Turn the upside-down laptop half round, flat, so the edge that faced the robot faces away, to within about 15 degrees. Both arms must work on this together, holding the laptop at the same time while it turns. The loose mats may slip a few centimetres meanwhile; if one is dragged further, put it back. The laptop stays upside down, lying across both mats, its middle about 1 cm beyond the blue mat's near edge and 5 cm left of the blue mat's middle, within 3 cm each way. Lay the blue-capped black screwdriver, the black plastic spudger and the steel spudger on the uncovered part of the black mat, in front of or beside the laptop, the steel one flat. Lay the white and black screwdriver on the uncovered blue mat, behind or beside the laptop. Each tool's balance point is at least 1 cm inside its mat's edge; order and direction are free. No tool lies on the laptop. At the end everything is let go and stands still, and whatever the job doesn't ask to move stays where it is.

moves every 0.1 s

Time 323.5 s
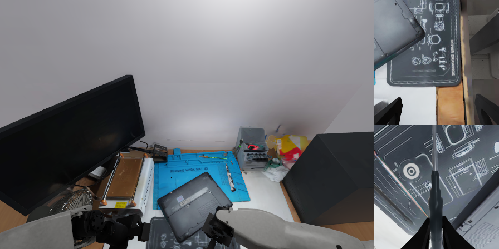C545 R530703303505600508415500553014e626626258 L465679291550587500499501400081e362581232 E500544

R474514490500511501500
R480520491499507500500
R484523493499504500500
R489520497
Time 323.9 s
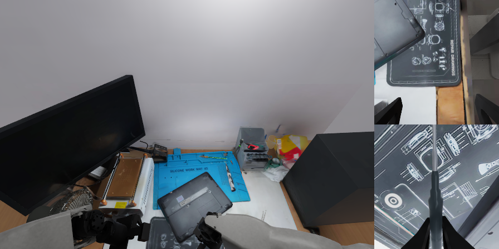C545 R524710301506600507421501561014e619631256 L465679291550587500499501400081e362581232 E500544

R492516497
R496510498
R497506498
R498502498500500500517
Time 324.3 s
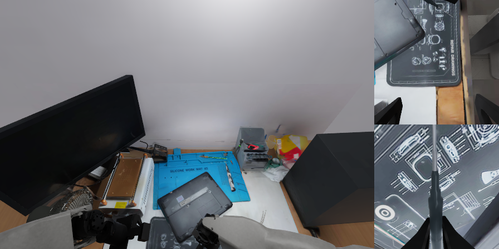C545 R523714301506600507421501562016e617632256 L465679291550587500499501400081e362581232 E500544

R497500498501500501517
R497500498501500501511
R498501498
R499501498
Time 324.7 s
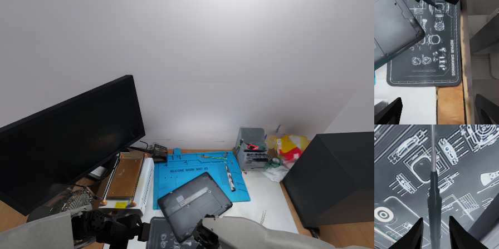C545 R523715301505600507421500561029e617633256 L465679291550587500499501400081e362581232 E500544

R499499498
R498491499
R499485500
R506474499501500499500
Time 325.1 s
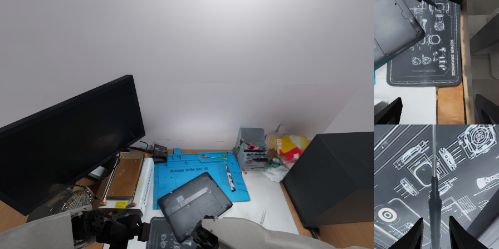C545 R522712299505600507421500561029e618632255 L465679291550587500499501400081e362581232 E500544

R514467499
R528471499503500497509
R536479498505501496509
R537485496505501496505
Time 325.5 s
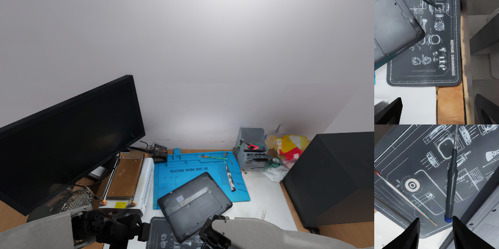C545 R531701298508599512421499561037e626627254 L465679291550587500499501400081e362581232 E500544

R538487493504500497508
R538487492503500497508
R539486492504501496505
R526492495502501497500
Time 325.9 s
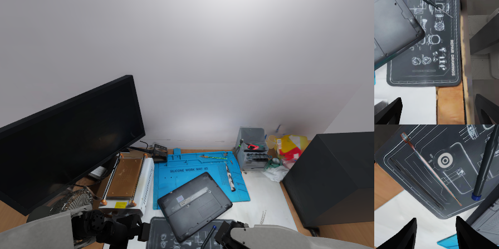C545 R544696296513598517421499561044e637620250 L465679291550587500499501400081e362581232 E500544

R525492493502500498507
R529489493504500498507
R538487491504500496500
R528492494502501497500
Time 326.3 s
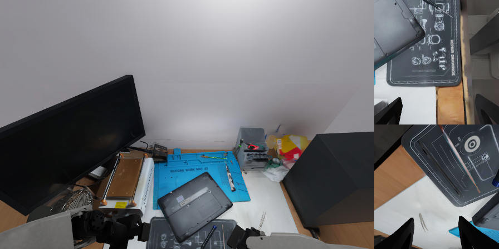C545 R555693293516596521421500561050e645614246 L465679291550587500499501400081e362581232 E500544

R523492495502501498508
R522491495503500498508
R524490494503500498500
R523493495501501497500
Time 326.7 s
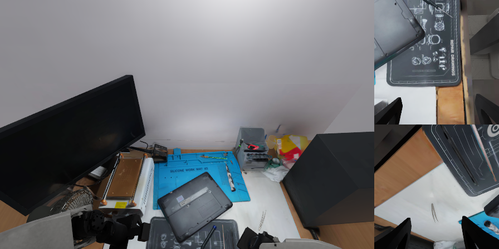C545 R563690291519595524421500561057e651609242 L465679291550587500499501400081e362581232 E500544

R518494496501500498500
R511495498
R509496497501500499500
R509497498
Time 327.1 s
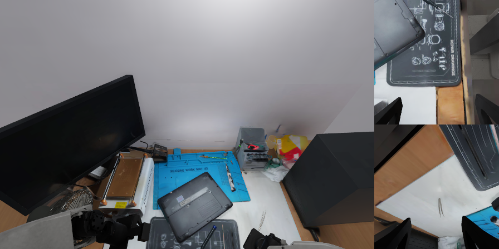C545 R567689291520595526421500561057e653606240 L465679291550587500499501400081e362581232 E500544

R509496498
R509496498501500499500
R509496498
R508496497
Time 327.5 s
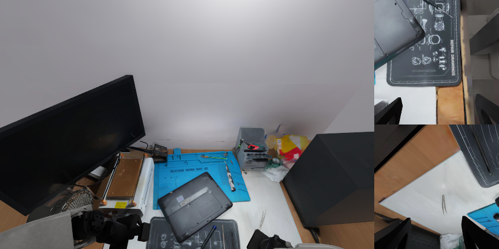C545 R569687290521594527421500561057e655604239 L465679291550587500499501400081e362581232 E500544

R506497498
R504499499
hold
hold
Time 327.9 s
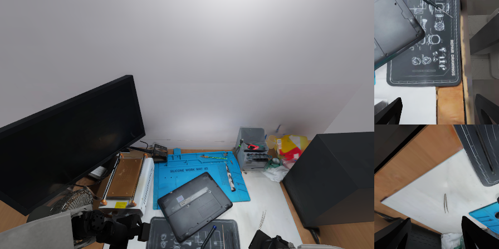C545 R570687290521594527421500561057e656604238 L465679291550587500499501400081e362581232 E500544

hold
hold
hold
hold
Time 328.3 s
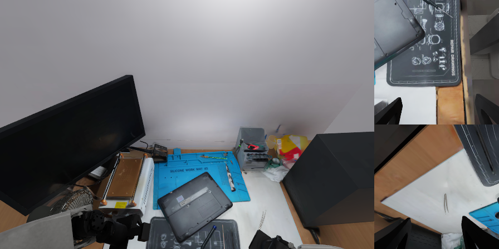C545 R571687290521594527421500561057e656604238 L465679291550587500499501400081e362581232 E500544

hold
hold
hold
hold
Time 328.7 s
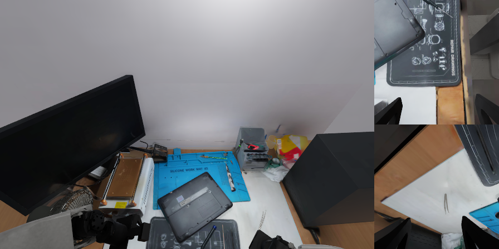C545 R571687290521594527421500561057e656603238 L465679291550587500499501400081e362581232 E500544

hold
hold
hold
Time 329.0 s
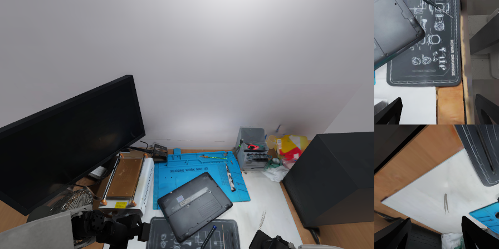C545 R571687290521594527421500561057e656603238 L465679291550587500499501400081e362581232 E500544

hold
hold
hold
hold
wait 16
done
